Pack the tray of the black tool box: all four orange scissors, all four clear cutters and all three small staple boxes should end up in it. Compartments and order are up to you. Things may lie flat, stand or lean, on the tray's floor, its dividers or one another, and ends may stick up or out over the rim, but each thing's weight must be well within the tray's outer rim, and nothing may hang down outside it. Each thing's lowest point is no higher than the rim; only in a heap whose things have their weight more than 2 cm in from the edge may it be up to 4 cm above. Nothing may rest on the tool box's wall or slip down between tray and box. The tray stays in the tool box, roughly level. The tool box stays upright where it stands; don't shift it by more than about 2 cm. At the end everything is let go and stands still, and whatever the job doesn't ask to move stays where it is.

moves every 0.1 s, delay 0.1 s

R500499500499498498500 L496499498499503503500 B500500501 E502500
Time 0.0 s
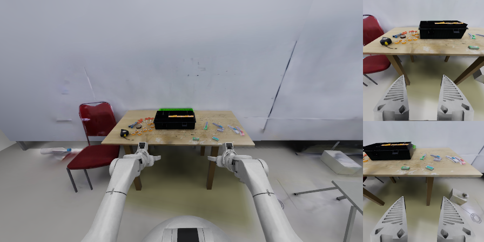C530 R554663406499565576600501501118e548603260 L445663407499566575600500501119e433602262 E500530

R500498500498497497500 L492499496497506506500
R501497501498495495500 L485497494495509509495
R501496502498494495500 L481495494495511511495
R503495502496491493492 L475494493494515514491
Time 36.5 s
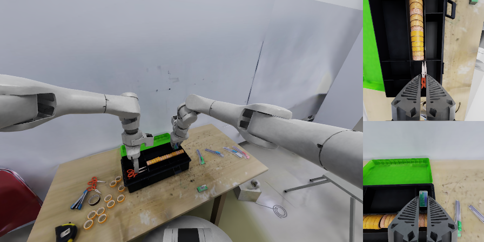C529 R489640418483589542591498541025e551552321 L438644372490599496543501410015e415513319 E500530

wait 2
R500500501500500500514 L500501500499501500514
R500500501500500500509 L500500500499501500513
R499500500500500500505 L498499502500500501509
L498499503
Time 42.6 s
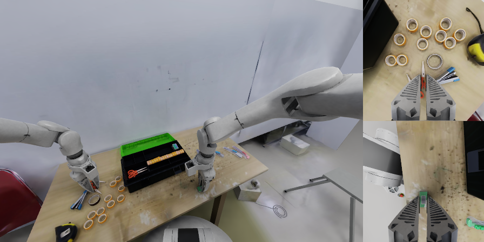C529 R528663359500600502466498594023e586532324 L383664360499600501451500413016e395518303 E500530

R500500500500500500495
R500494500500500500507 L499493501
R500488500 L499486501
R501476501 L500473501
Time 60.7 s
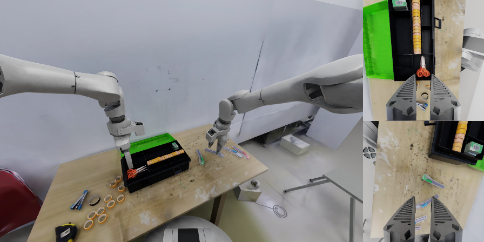C529 R552641407494597523438478575053e595526321 L435625368499600499543500410049e406495308 E500530

R522508493497473492500 L496493500500501500506
R521508492497473493500 L495494500
R521510491497473493500 L496495501501500500505
R521510490496474493500 L496496501
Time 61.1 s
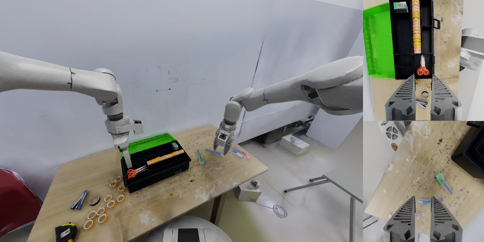C529 R562643406497598519412488547053e594526321 L435623367499600499542500409055e406493307 E500530

R517508491496478494500 L496497502e503493499
R514508492497482495500 L496497502e505492501
R510506494498487497500 L499495504
R508505494498490497500 L499497503
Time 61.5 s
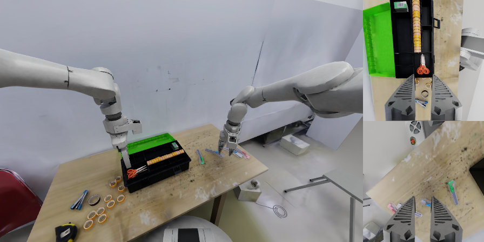C529 R568645404500599516402496520053e591529322 L434622367499600500542500409057e406492306 E500530

R505504495498495498500e496508501
R502504496e498507500
R503504496
R504503497
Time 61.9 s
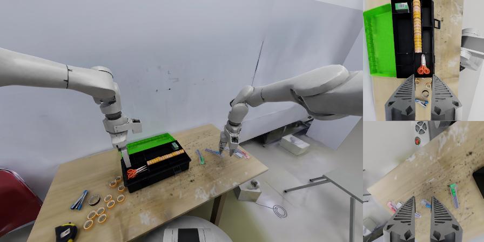C529 R569645404500599515401498515053e589530323 L434621367499600500542500409057e406491306 E500530

R502503497
R502503497
R501502498
hold
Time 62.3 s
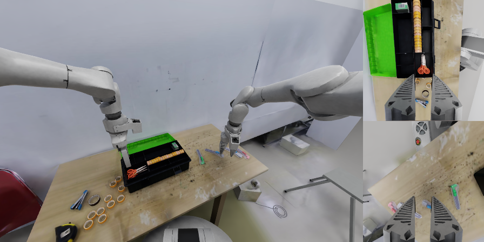C529 R570646403501599514401498514053e589530323 L433621368499600500542500409057e406491306 E500530

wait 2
B501501506
B502501511
B502501516
B503501519
B503501519
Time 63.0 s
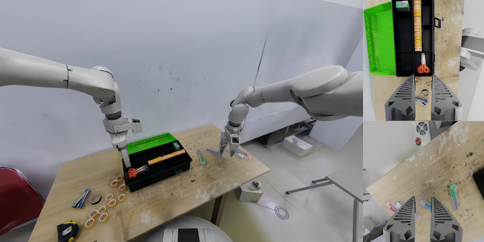C529 R569646403501599514401499514053e589530323 L433621367499600500543500409057e406491306 E500530

B504501519
B504501519
B504501519
B504501519
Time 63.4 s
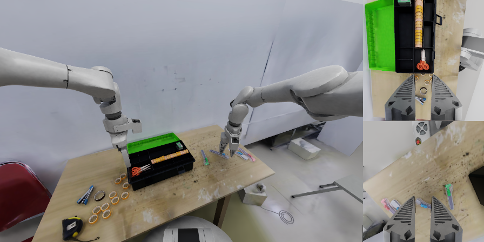C530 R570652401500599514401499512053e591537321 L434628363499600500544500410057e407498301 E500530

B504500519
B504500519
B504500519
B504500519
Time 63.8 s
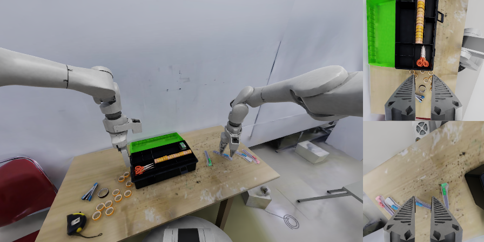C530 R570652401500599514401499512053e591537321 L434628363499600500544500410057e407498301 E500530

B504500519
B504499519
B504499519
B504499519
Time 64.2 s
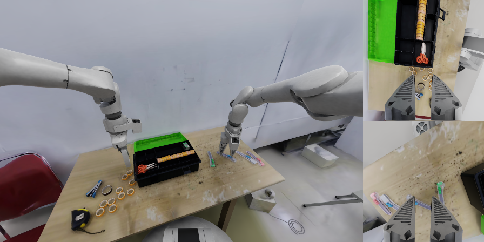C530 R570652401500599514401499512053e591537321 L434628363499600500544500410057e408498301 E500530

B505499519
B505499519
B505499519
B504500519
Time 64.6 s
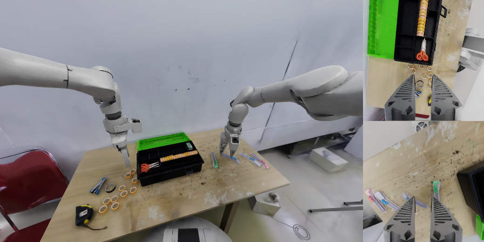C529 R569648401501599514401499514053e588532320 L433623365499600500542500409057e405493303 E500530

B504500519
B504500519
B504499519
B504499520
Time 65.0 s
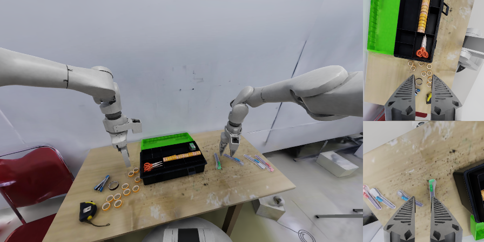C529 R569648401501599514401499514053e589532320 L433623365499600500542500409057e405493303 E500530

B504499519
B504499519
B504499519
B504499519
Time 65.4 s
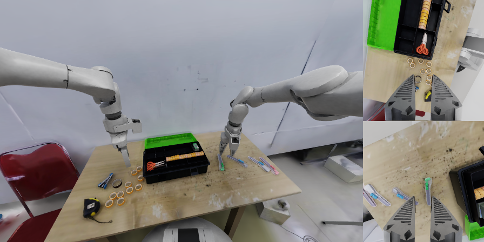C530 R567653398501599514401499513053e588538318 L431629361499600500544500410057e405498299 E500530

B504499514
B503499508
hold
hold
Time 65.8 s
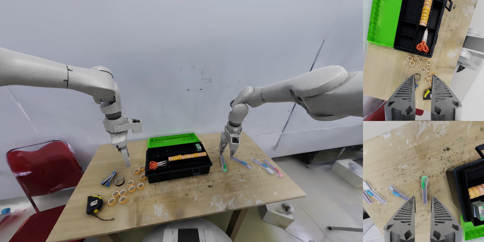C530 R568653398501599514401499513053e588538318 L432629361499600500543500410057e405498299 E500530

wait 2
R499512499501499500495
R498525499502498500495
R498531498503498500494
R497530498
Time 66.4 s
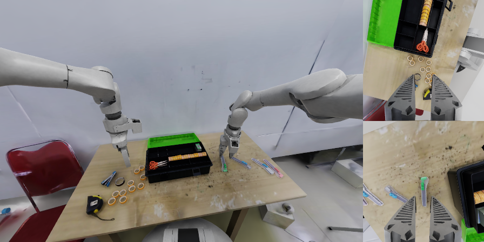C530 R567659398500599516401499511047e588540318 L432629361499600500543500410057e405498299 E500530

R498525499
R500522501
R501515501501500499495
R501510500501500499495
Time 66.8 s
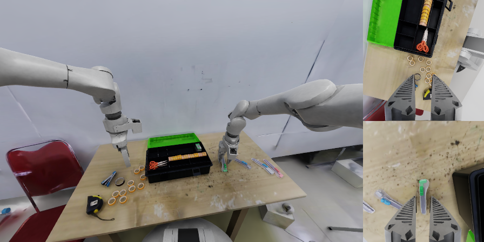C530 R566668397500599517401498510044e587545317 L432629361499600500543500410057e405498299 E500530

R500505501501500500494
R502504502500500500494
R501502502500500500494
R500501500500500500494
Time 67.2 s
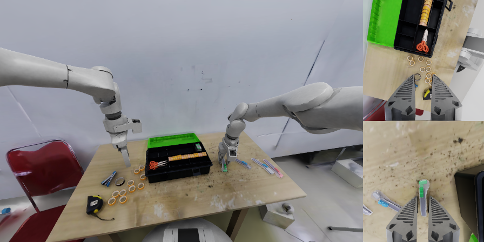C530 R566670397500598518401498510034e587546317 L432629361499600500543500410057e405498299 E500530

R500500500500500500494
R501499502501500500494
R502499502501500500494
R502499502500501500495
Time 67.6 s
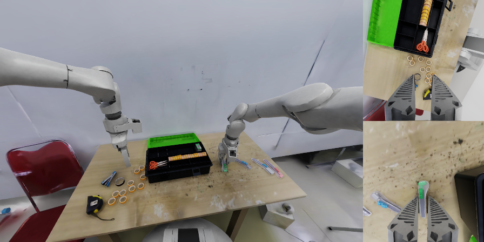C530 R566670397500598518400498510027e587546317 L432629361499600500543500410057e405498299 E500530

R501499502500501500495
R497494498500500500507
R497486498
R500467503
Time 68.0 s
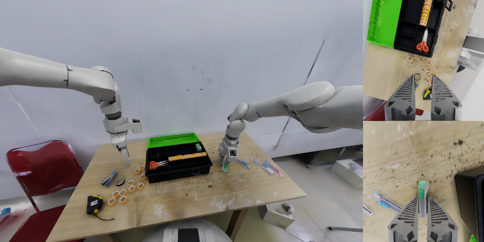C530 R566669396501598517400499510027e588544317 L432629361499600500543500410057e405498299 E500530

R501453504
R501449505
R500451504e512476497
R499464503e508486497
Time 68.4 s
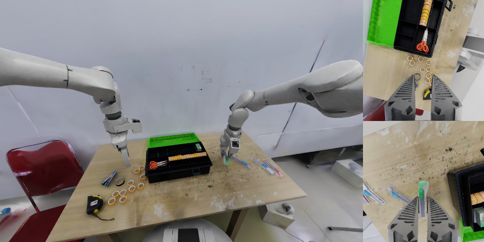C530 R567653397501598518401499510027e593534316 L432629361499600500543500410057e405498299 E500530

R501477501
R500489500
R498495501
R499498501
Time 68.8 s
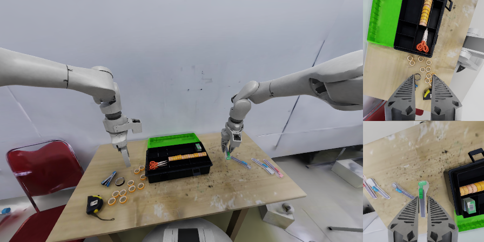C530 R567645397501598518401499510027e595531316 L432629361499600500543500410057e405498299 E500530

R499499501
R499499501
R498499500
hold
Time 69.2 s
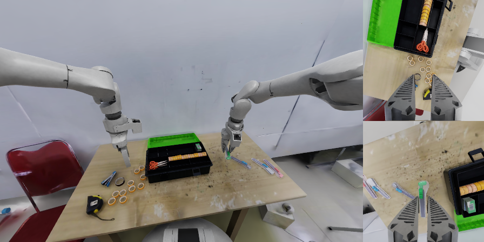C530 R567645397501598518401499510027e595530316 L432629361499600500543500410057e405498299 E500530

hold
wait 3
R495492501500502500500
R491485502501504501500
R482483506503509501500
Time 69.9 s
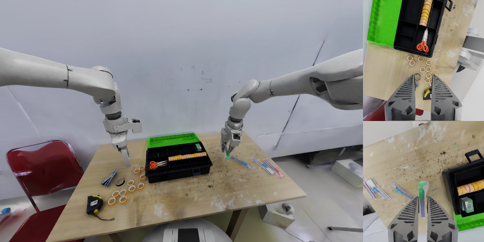C530 R565643397500598518401498512027e595530316 L432629361499600500543500410057e405498299 E500530

R475484508504514501500
R469489509504517502500
R467494509504517502500
R460497509505521503500
